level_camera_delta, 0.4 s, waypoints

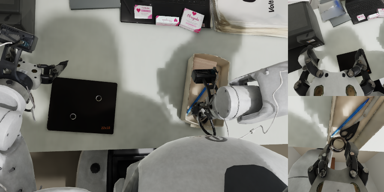R 329 766 73, 0 100 1, 100 0 9, 51. L -155 653 207, 22 58 78, 96 1 -28, 120. Camera 861, 18 97 15, 98 -18 0

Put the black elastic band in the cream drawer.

R538502511500508499459
